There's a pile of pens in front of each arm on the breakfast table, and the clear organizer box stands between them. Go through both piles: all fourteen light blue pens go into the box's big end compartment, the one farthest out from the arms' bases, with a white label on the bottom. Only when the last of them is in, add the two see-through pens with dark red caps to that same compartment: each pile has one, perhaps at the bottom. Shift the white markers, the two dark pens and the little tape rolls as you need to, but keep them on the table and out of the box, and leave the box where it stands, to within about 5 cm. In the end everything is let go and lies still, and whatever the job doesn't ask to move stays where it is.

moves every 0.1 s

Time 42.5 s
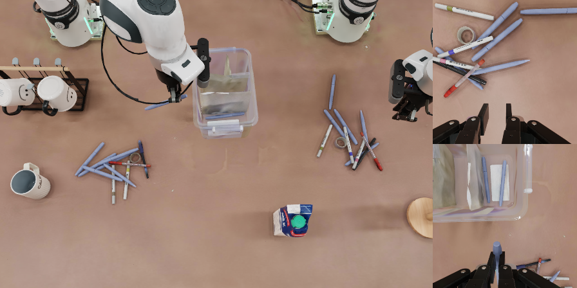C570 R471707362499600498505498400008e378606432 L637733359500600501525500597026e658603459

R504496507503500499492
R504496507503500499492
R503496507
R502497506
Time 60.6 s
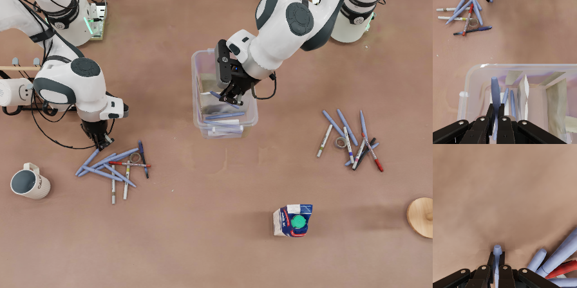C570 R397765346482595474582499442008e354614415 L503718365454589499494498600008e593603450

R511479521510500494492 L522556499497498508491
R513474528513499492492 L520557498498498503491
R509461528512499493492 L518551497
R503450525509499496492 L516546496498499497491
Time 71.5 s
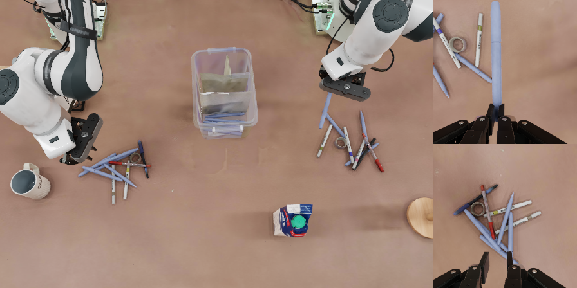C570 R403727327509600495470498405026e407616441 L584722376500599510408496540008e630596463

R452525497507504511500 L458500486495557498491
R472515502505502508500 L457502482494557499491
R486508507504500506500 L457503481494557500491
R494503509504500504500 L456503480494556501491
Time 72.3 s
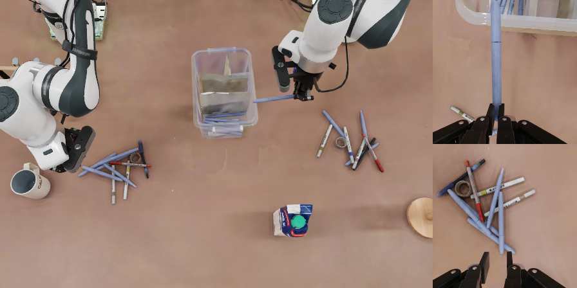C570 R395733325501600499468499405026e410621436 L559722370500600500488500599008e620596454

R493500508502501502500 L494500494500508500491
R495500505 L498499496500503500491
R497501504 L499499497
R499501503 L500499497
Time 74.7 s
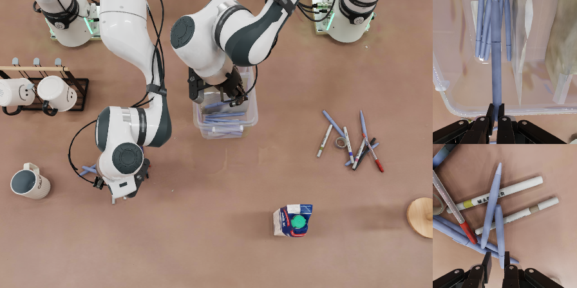C570 R405755322452586516467499406020e427655424 L519725370544590506495496600008e576618436

R508512493501501496500 L493526484496498490491
R510503493500501494500 L502531486496498494491
R511500494500501494500 L507532488496497495491
R510500495500501494500 L506525489495497497491
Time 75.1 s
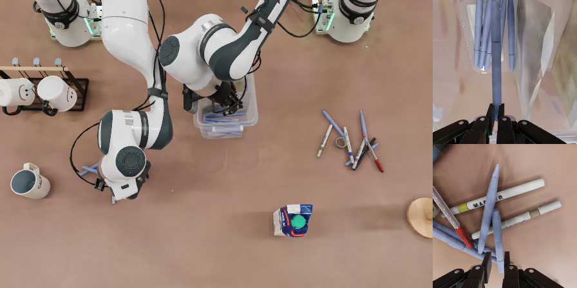C570 R405756321451586516467499405020e427658423 L517736369549587506495495600008e568626433

R510500495500501494500 L505518489495498498491
R508503496500501494500 L503508489495498499491
R506505497500501495500 L503501490495498499491
R500511499501501496500 L503496490495498499514
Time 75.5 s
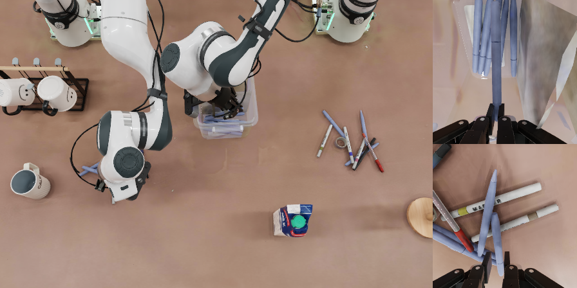C570 R405757321453587516466499406020e426658422 L517740368550586506495496600008e567628432

R497516501501500497500 L503495490495498499512
R496519501500500497500 L504495490495498499512
R494521501 L504495491495498499500
R494517501 L504490494497498500500
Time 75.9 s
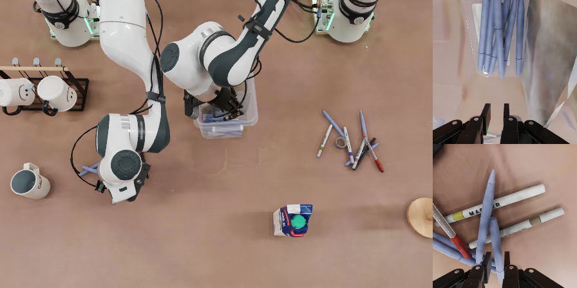C570 R404761321455588517465500406020e426658421 L518740366551586504494499600020e567628432

R495514502 L502484497
R497510501 L502464499e508486508
R498508501 L504446501e512480512
R499507500 L519443499
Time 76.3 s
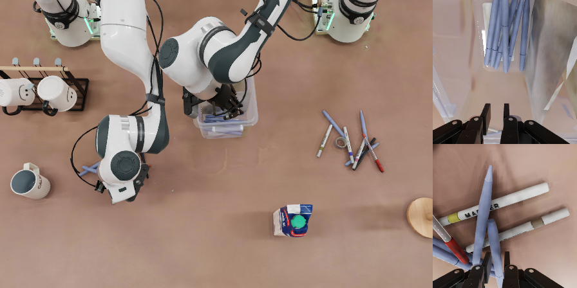C570 R403763321455587517465500406020e426659421 L517732365550587504492501600020e569626432

R499507501 L533449498500502500500
R499507501 L560467493501508502500
R498507501 L583484491502513504500
R498506500 L598496492503522509505
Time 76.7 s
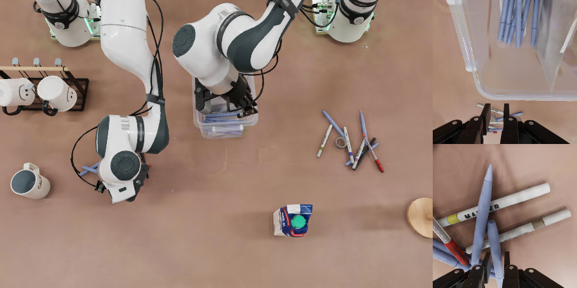C570 R403764322455588517465500406020e426660421 L530722358548588498498503600020e579616435

R498505500 L606500495504529513505
R499505500500498498480 L608500500506534516505
R499504500500498498480 L608498505508536517500
R499503500501498499480 L605498507509537518500
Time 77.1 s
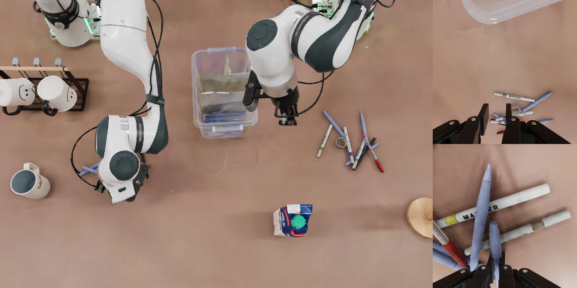C570 R403764321455588516465500406009e426660421 L560722350534593489529500596025e601603441

R499502501501499499491 L601498506509537518500
R499501501500499499491 L597501504510537517500
R499500501500500499491 L591503502510536516500
L560504507508526513500
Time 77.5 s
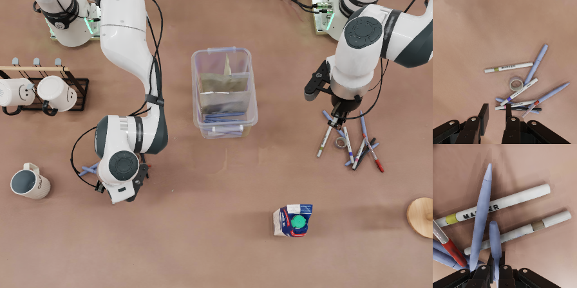C570 R403764321456588516466501406009e426660421 L592721346517598489561498579025e620597448

R500495502 L552507505509525513500
R500495502 L528507508507518510500
R500490502 L537509503508521510500
R500490502 L528508503506516508500
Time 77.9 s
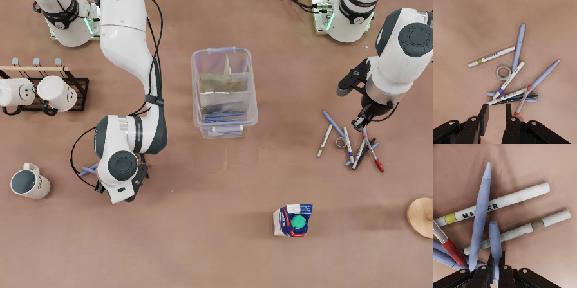C570 R403764321456588516466501406009e426659421 L606722345508600494576498565025e625597450

R504480501498500495491 L531508501506516508500
R507471500497500491491 L532508499506515507500
R511447501495500486491 L521507500505511506500
R515426504495500482491 L513506500504507504500
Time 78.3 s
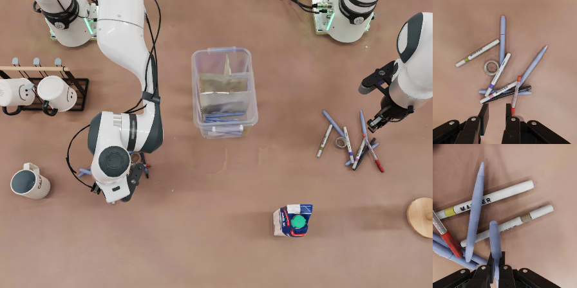C570 R403758318461591512467498405009e426655424 L615724344502600497584500555025e627597449

R523410515497499483491 L503505501504504502500
R531404526499498485491 L497504502503503502500
R548406544500494486491 L496504503503502502500
R559409557501491488491 L496503503503501503500
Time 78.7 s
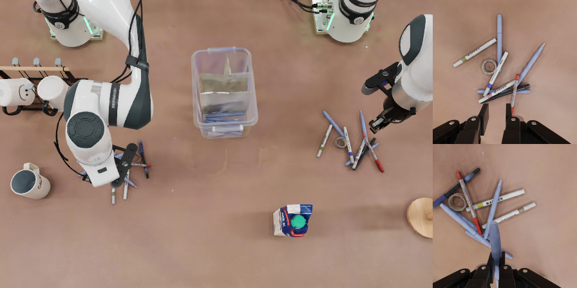C570 R413731320475597505471497404009e423638434 L616724344502600498585500553025e626597448

R566426567501488490491 L497503503502501502500
R568441571502487490491 L498501501
R566465571502486491491
R562482568502487491491
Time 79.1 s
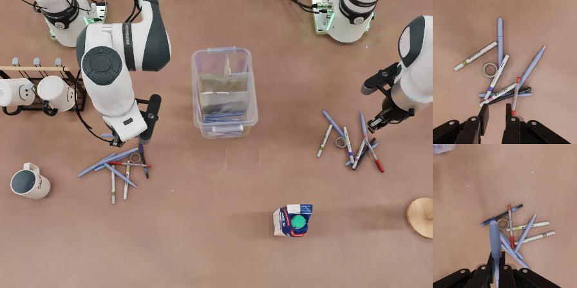C570 R437713338486599500485498401009e420624453 L615725344500600500585500552025e626597447

R559492563502487491491
R559497560501487491491
R556497555502488491491
R555496551502490490491
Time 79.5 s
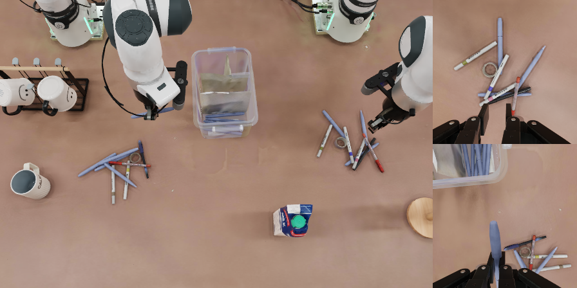C570 R456713355493600498500498400009e417619464 L615725344500600500585500552025e626597447

R539495538502493492491
R524494525503496493491
R510494514503499495491
R503493508503500496491
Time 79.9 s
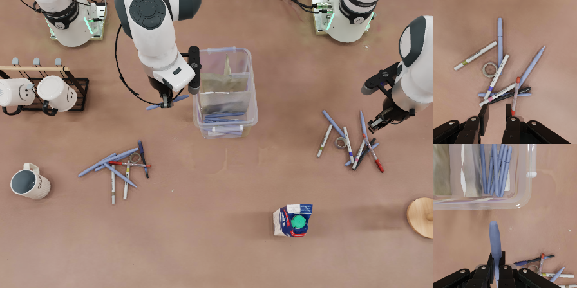C570 R464714362497600498505498400009e415617468 L615725344500600500585500552025e626597447

R501493506503501497491
R501494506503500497491
R502494506503500498491
R502494506502500498491
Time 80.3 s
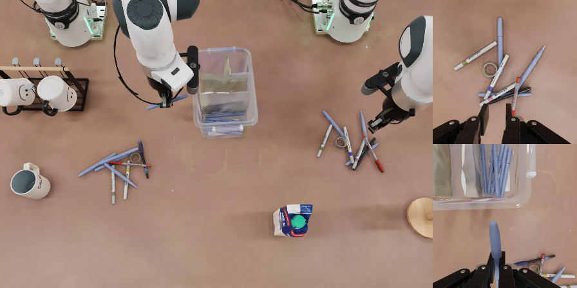C570 R464713362499600498505499400009e414616468 L615725344500600500585500552025e626597447

R502495506
R501496505
R499498504
R498499502
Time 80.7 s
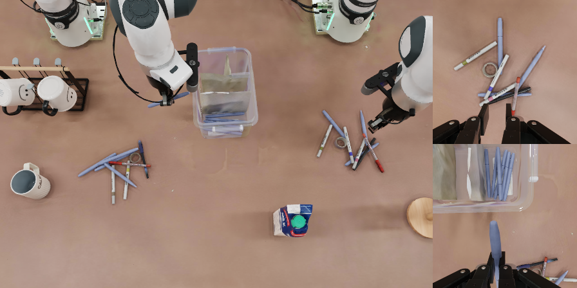C570 R465712363501600500505500400009e412615467 L615725344500600500585500552025e626597447

R497500501
R497501500
R498501499
hold
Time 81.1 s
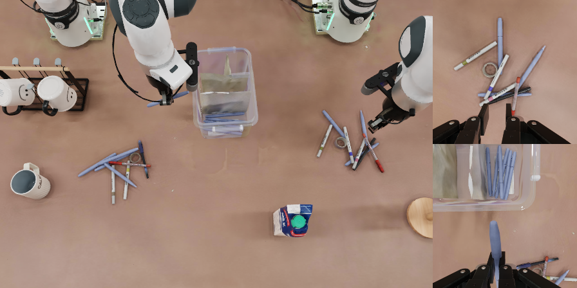C570 R464712363501600500505500400009e412614467 L615725344500600500585500552025e626597447

hold
hold
hold
hold
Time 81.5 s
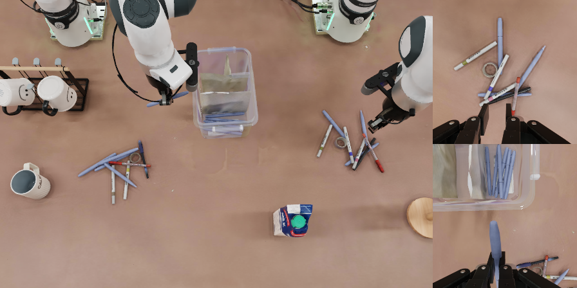C570 R464712364500600500505500400009e412615467 L615725344500600500585500552025e626597448

R505500499500500500491 L498500504
R509500499500500499491 L495501508
R530500500500500494491 L485508524
R549499500500500490491 L475516541
R570499500501500483491 L464530558
R581499498501501479491 L459541567
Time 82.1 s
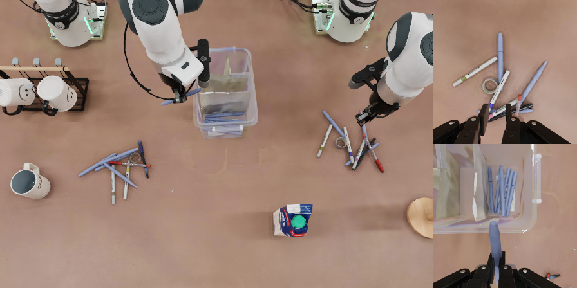C570 R477712365510600500505500400009e413615466 L608730354501600502586498552025e627597450

R583500497501501477491 L458549570
R581500496501501477491 L460553568
R564508495501500477491 L471554553
R547516493501499477491 L481554537
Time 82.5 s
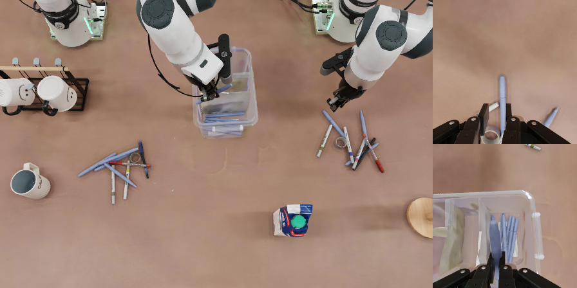C570 R500712367533595502503501400009e415617463 L596745373499600501586501551025e625597450

R523530490500499480491 L492552519
R505540490500499483491 L499552507
R494548491499499488491 L504542500500501496500
R490551493499499492491 L507531497499502496500
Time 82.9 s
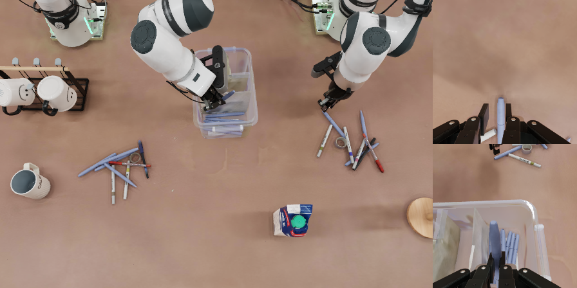C570 R502723366547588503504502400009e416619460 L594758377498600501585501553025e614599443

R491549493499500496491 L505518495499501497500
R493548492498500498491 L503509493
R496539491 L503504494
R498532490497500499491 L503502495
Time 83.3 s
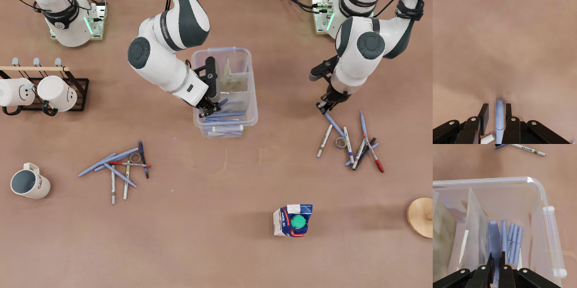C570 R499735367549587504504502400009e419621458 L594761377500600501585500552025e609601440

R500521490497500499491 L504505496
R502513490497500498491 L504507497
R502508490498500498514 L504512498
R502506490498500498512 L504517498
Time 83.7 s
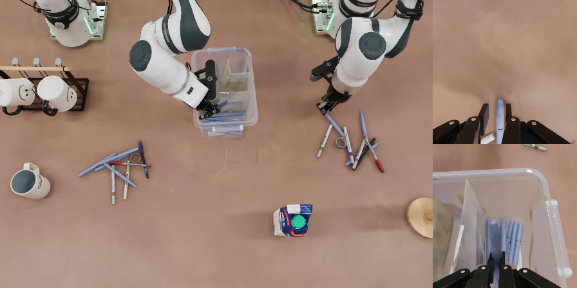C570 R499737367548588504504502400013e420623458 L594761377498600500585501552025e609601440

R502506490498500498512 L504517498
R502505491 L504516497
R502500491 L504513496
R502493493 L503510496
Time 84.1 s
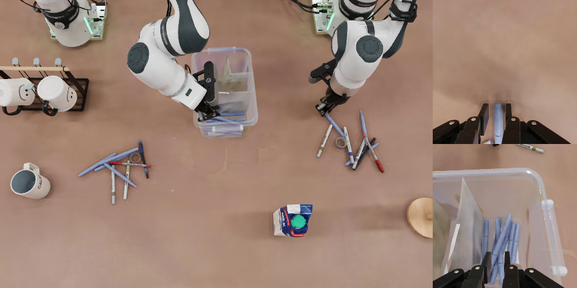C570 R498737365550587503504501400021e420623458 L594765377499600500585501552025e606603437

R501471495 L503508497
R499451495 L503507497
R479447491 L503506498
R461450491502501501500 L503506498
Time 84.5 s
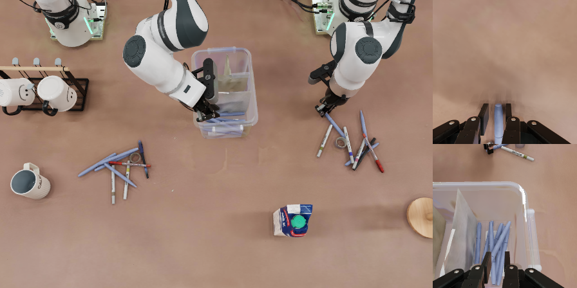C570 R497728360549587499504496400021e418621459 L594765377499600500585501552025e605603436

R436466487504506504500 L503506498
R418481485506510507500 L503506497
R408492485507515511505 L503505497500501499474
R407498485507518513505 L503504497500501499474
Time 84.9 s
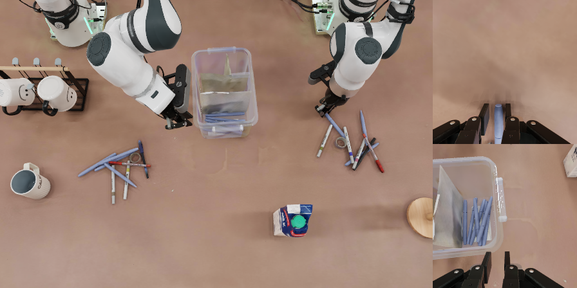C570 R474721349542591494494496400023e413616458 L594766376499600500585501552016e605603435

R408499485507521515505 L503504498500501499475
R410500484508522516500 L503503499500500499491
R410503483508522517500 L503503499500500499491e503501496
R409507479509523518500 L503502499500500499491e504501496
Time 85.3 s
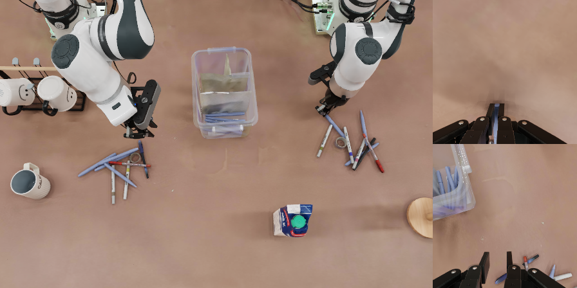C570 R448720341528596491473499404026e411614457 L594766376499600500586501552008e605603435

R406517475509523519500 L503497499
R403527471510523520500 L503492500
R408532471510522520500 L500486505503499500491
R415534472510521519500 L497481510507499503491
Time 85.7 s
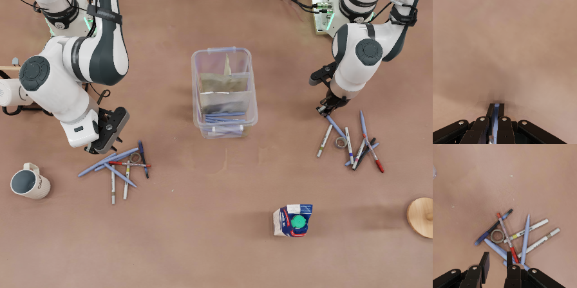C570 R421726332513599495453501412026e414619449 L595765376500600501586500551008e607603435

R439527480508516516500 L492470516512499507491
R459519488506511513500 L488460520515499509491
R479510496504506510500 L491442515511499508491
R491503501503504507500 L495428510507500506491
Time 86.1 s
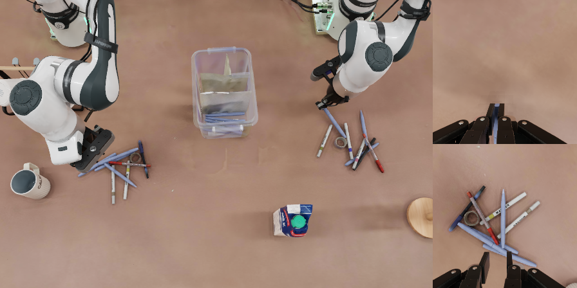C570 R409732327504600498444500417026e418625441 L591756380493599515586498551008e614600442

R496500503503502505500 L485415503502491503491
R495499504503502504500 L473407500498482501491
R494498505503502504500 L452412494496469497491
R493499505503502504500 L436420490494460494491
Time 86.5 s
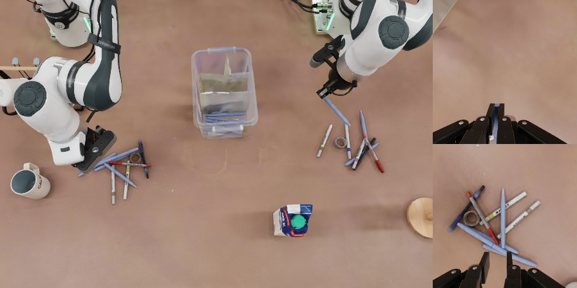C570 R409733327502600499444500417026e418626441 L580731377487598512574501567008e627596457

R494499504502502503500 L427446486495454491491
R495499502 L425469482496452489491
R496499500 L425490478498451488491
R497499500 L425503474499451487491
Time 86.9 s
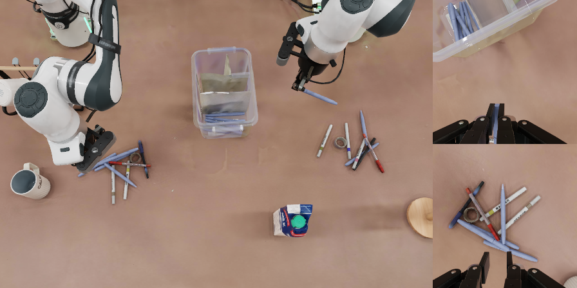C570 R408732328500600500443500418026e419626441 L555717374489599502533502594008e623596460

L433510473500456488491
L440511473501462489491
L462510478501474491491
L481506482500484493491
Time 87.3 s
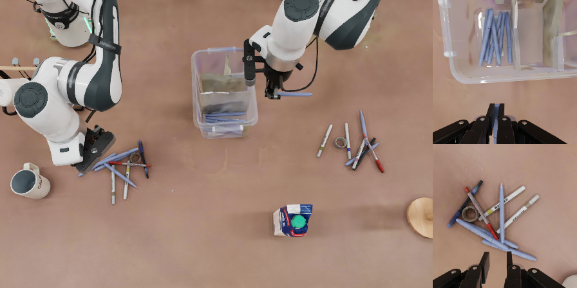C570 R408732328500600500443500418026e419627441 L537720370496600501499499600008e610598450

L496502487499491494491
L504499492498495495491
L507497495498497496491
L507497496498497496491
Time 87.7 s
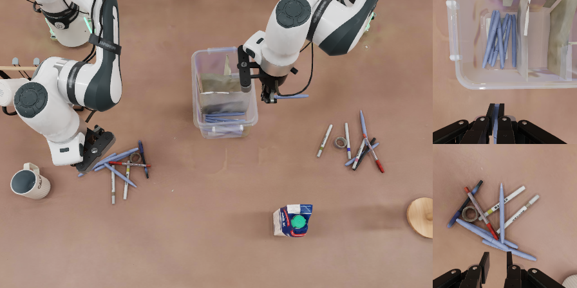C570 R408732328500600500443500418026e419627441 L535721368497600502495498600008e608599447

L507497496498497496491
L507497496498497496491
L506497497499498497491
L504498498
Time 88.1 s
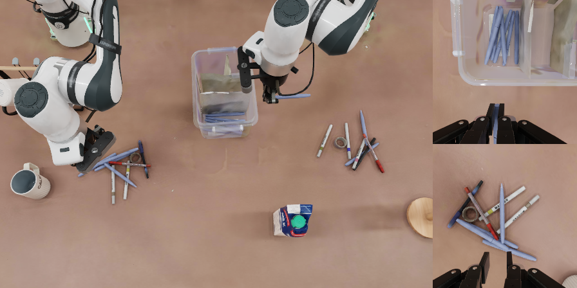C570 R408732328500600500443500418026e419627441 L536720367499600501493499600008e608599447

L503499499
hold
hold
hold
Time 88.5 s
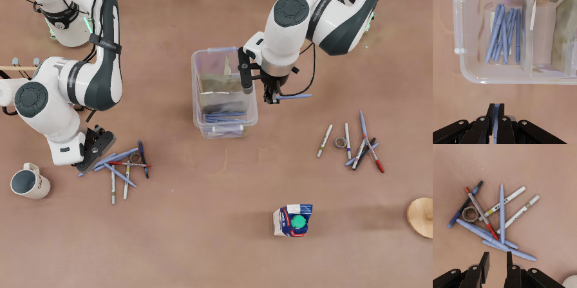C570 R408732328500600500443500418026e419627441 L537720367500600500493500600008e608599447

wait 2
R498500500500497499500 L495500501
R496500499500494498500 L490500501
R487500497498480495500 L468500499
R479500496496467491500 L447501497
R471501494496455486500 L425503494500500502491
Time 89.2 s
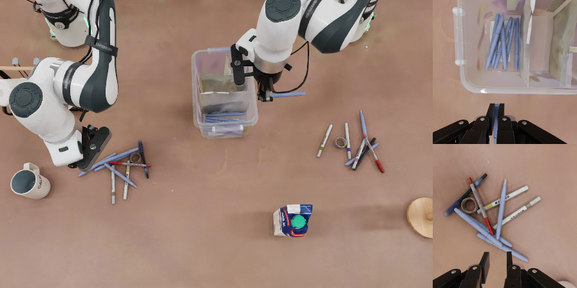C570 R403733327500600499461499408026e417626439 L529718367499600499493501600008e605600446

R470500494497449481500 L409507491500500504491
R474506493499446476500 L403511489500500509491
R478511491500444474500 L401512489501500514491
R484523491502447475500 L412511489501500520491
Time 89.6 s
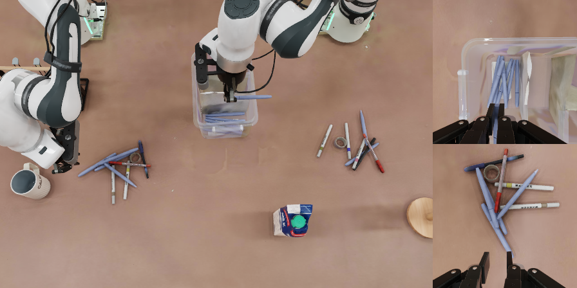C570 R389738327514599506516504401026e407622429 L503718366491600497494503600008e595605440

R488531489503450477500 L424509491502499523491
R497539488502463483500 L450508493501500525491
R503545486500475488500 L471506495501501525491
R508546487499486494500 L490511496500501524491
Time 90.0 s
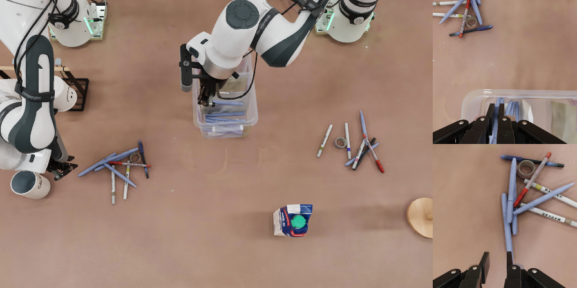C570 R384749327526595518549503413026e399626416 L487719364468595497493500600008e590608436

R511544488499491497500 L504518498499501522491
R512530487498495498500e499518483 L513530500499500517491
R510517485497496497500e493508488 L518539502499500512491
R509504483496498496500 L519544502499500507491
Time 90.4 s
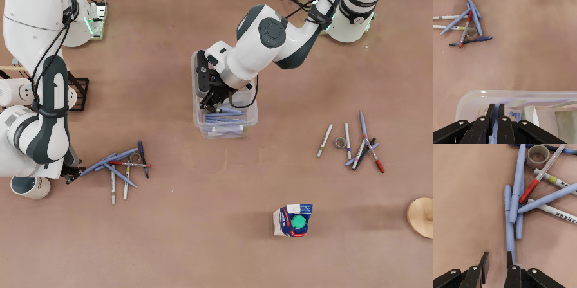C570 R385761328524595521553506415026e401633411 L489727364453588498494499600008e592609433

R507495484496498496500 L517546501499500505491
R506492484495498496500 L512538499499499503491
R507492486496498496500 L509529498
R509495488496498496500e486491498 L505517498
